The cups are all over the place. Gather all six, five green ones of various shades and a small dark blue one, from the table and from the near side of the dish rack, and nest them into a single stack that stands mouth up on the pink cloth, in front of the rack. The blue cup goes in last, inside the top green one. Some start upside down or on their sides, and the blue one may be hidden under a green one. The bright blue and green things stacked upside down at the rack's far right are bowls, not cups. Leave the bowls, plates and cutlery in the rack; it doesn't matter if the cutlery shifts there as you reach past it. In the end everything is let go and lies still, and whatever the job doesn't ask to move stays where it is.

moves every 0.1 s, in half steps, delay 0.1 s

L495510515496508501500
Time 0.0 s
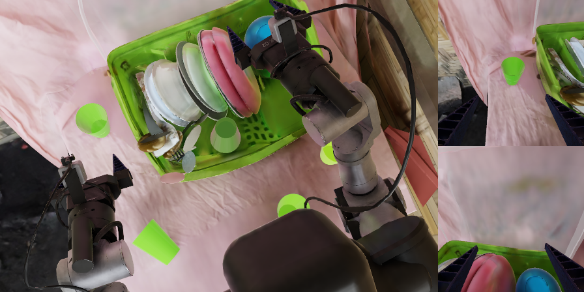C577 R517734374445522580582500557104e580761279 L432769304478555580596496529103e464767203

L489518530492516499500
L478528545489516500500e421478521
L474534555489514500500e418472522
L484528539491510501500
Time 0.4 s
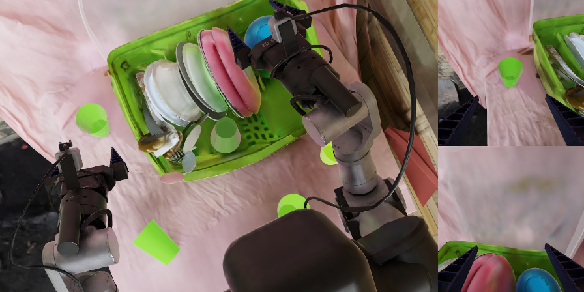C577 R517734374445522580582500557104e580761279 L429773311486559579598497520103e457765206

L488526540494512500500
L486530550491516501500
L482530551489518500500e454470541
L487526544491518501500e459470537
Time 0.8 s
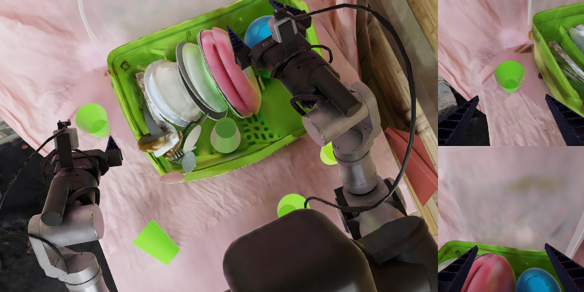C577 R517734374445522580582500557104e580761279 L427779320494564577600498510103e448761212

L489518524495510502500
L495514520496510501500
L494514523494514500500
L491512520494510500500
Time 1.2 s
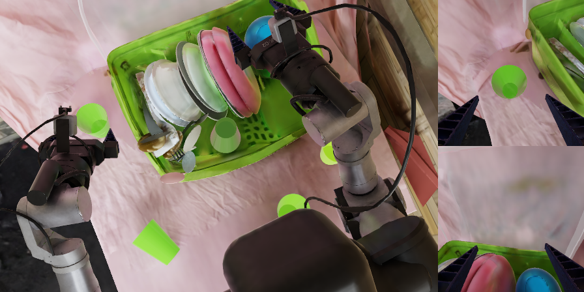C577 R517734374445522580582500557104e580761279 L425783326501567574600499500103e443757218

L495512515495510502500
L497510514495510502500
L495508513496510501500
L497506509497508501500
